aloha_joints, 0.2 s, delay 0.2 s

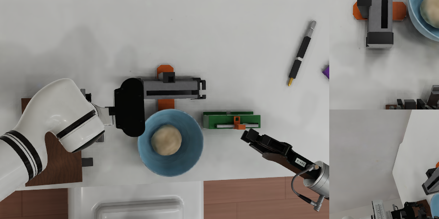R joints -19 101 72 73 -49 65 -29, 249 -112 209, 50 85 -18, -18 -10 -98, 23. L joints -46 -87 154 78 -68 -56 33, 286 195 54, 0 -6 -100, -100 -5 0, 28. Camera 303 205 854, 0 -22 -98, 1 -98 22
[-0.810, -1.523, 2.681, 1.363, -1.192, -0.977, 0.572, 0.47, -0.336, 1.759, 1.252, 1.283, -0.858, 1.135, -0.502, 0.40]

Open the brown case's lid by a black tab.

[-0.804, -1.547, 2.688, 1.333, -1.182, -0.963, 0.579, 0.35, -0.336, 1.759, 1.252, 1.283, -0.858, 1.135, -0.502, 0.41]
